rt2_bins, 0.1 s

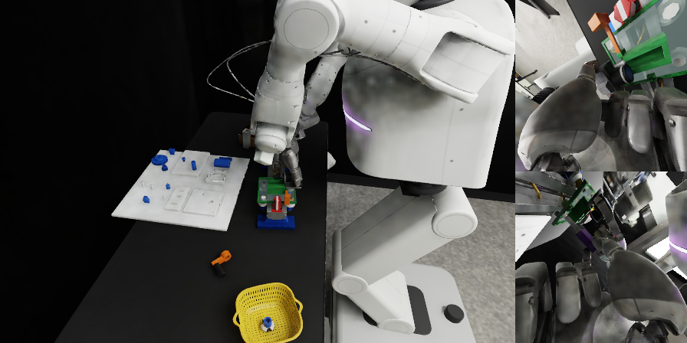R 338 -21 176, -12 90 -42, -98 -18 -10, 13, tips -42 -84 194, -41 -104 195, -24 -78 97, -5 -82 91, 16 -87 80. L 281 86 134, -21 24 -95, 22 -93 -29, 62, tips -53 61 200, -52 136 200, -25 77 99, -5 79 94, 14 83 85. Camera 247 833 733, 15 -78 -61, -98 -19 0

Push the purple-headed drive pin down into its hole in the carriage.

0 128 128 128 128 128 128 255 128 128 128 128 128 128 128 128 128 128 128 128 128 128 128 134 129 128 127 131 126 205 128 128 128 128 128 128 128 128 128 128 128 128 128 128 128
